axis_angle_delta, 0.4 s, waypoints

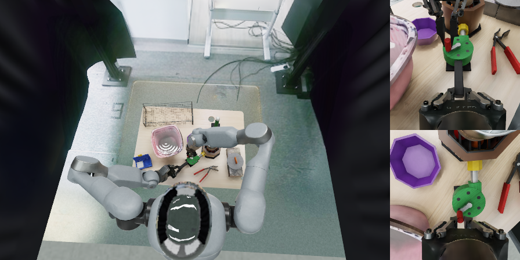R 357 33 80, -15 21 -97, -83 -56 1, 14. L 285 86 33, 41 -50 -77, -77 -63 0, 18. Camera 13 -20 1427, 37 1 -93, 5 -100 1

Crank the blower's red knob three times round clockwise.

right position: 2.0 -2.6 -0.1; rotation: 0.07 -0.84 -0.54 0.6; gripper: 0.2
left position: 0.0 0.1 0.1; rotation: -0.61 -0.57 -0.55 0.7; gripper: 0.0
